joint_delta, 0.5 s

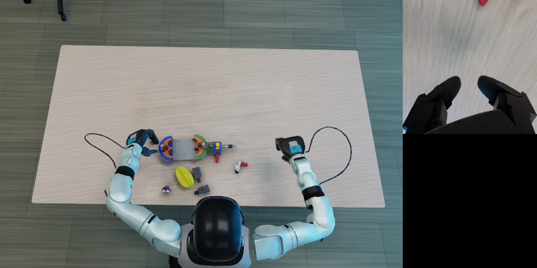R joints -37 -78 39 7 -16 0 2, 320 -264 147, 1 1 -100, 90 44 2, 24, tips -11 66 126, -10 97 124, -47 42 56. L joints -76 74 -94 24 -48 3 0, 335 238 120, -12 -61 -79, 99 1 -15, 23, tips 11 63 126, 11 94 129, 46 40 54. Camera 59 57 1200, 30 0 -95, 3 -100 1

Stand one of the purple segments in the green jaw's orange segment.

R500500500500500500500505t500500500i500500500m500500500 L561713378049994485783510t500499500i500501500
